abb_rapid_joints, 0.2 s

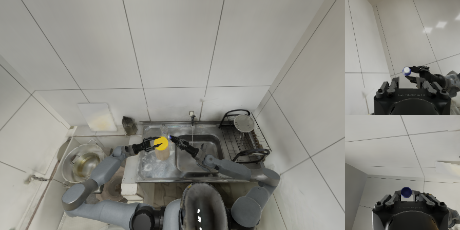R joints -10 44 -46 122 154 7 -19, 433 103 362, 42 83 36, 16 33 -93, 26. L joints 137 8 -76 -99 -98 -46 64, 422 173 343, 16 -93 32, -92 -25 -29, 41. Camera -55 77 1184, 63 2 -77, 0 -100 -2
T_ROB_R: MoveAbsJ [-10.4,43.6,-46.4,122.2,153.7,7.4,-18.5], vmax, fine, tool0;
T_ROB_R: g_MoveTo 26.0;
T_ROB_L: MoveAbsJ [136.7,8.0,-76.3,-99.4,-98.2,-46.1,63.9], vmax, fine, tool0;
T_ROB_L: g_MoveTo 40.6;

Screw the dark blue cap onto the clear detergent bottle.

T_ROB_R: g_MoveTo 15.4;
T_ROB_L: MoveAbsJ [162.6,11.6,-107.4,-94.7,-93.8,-46.6,66.5], vmax, fine, tool0;
T_ROB_L: g_MoveTo 34.3;
